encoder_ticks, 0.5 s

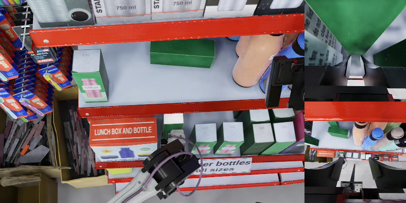R joints -16 58 74 -52 -14 -9, 274 -273 296, 83 1 -56, 0 -100 -1, 87. L joints -58 180 76 69 -48 -27, 325 -70 -282, 92 -6 -39, -7 -100 -1, 32. Camera 18 32 884, 38 -4 -93, -11 -99 0
1869,2709,2894,1460,1893,1946,87,1393,4098,2914,2828,1502,1738,32

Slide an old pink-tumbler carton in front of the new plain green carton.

1869,2709,2894,1460,1893,1946,87,1288,4006,2779,2799,1406,1644,32
